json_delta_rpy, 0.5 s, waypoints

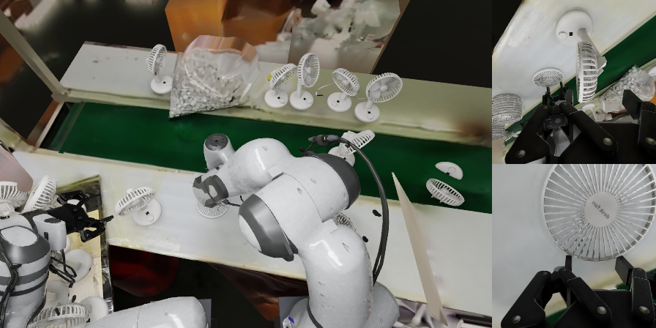R 474 70 9, 0 0 -100, 65 76 0, 65. L 315 406 255, 53 -40 -75, 78 57 25, 72. Camera 26 -1 1052, 47 -1 -88, -3 -100 0

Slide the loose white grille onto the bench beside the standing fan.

{"right": {"position": {"x": -48.1, "y": 38.9, "z": 2.7}, "rotation": {"roll": 0.1, "pitch": -0.1, "yaw": -0.1}}, "left": {"position": {"x": -0.2, "y": 0.3, "z": -0.1}, "rotation": {"roll": -0.1, "pitch": 0.0, "yaw": 0.1}}}
